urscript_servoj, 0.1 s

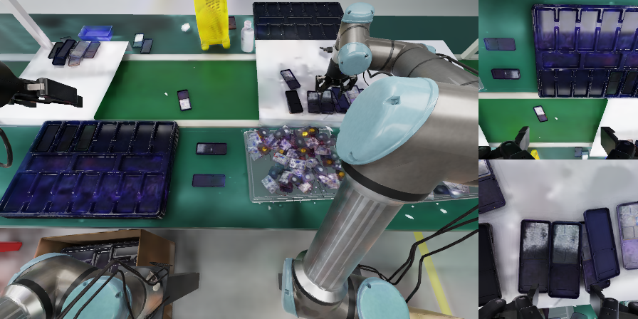R joints 77 -60 81 -113 -97 -188, 687 -360 134, -1 -13 -99, -8 -99 13, 66. L joints 73 -126 111 -103 -81 -15, 374 370 436, 49 1 -87, -1 100 0, 88. Camera 77 2 762, 46 0 -89, 0 -100 0
servoj([1.3483, -1.0455, 1.4216, -1.9641, -1.7008, -3.2864]) # right
rq_move(63) # right
servoj([1.2695, -2.2015, 1.9330, -1.7927, -1.4193, -0.2694]) # left
rq_move(0) # left

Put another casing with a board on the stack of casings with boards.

servoj([1.3434, -1.0450, 1.4229, -1.9711, -1.6982, -3.2844]) # right
rq_move(62) # right
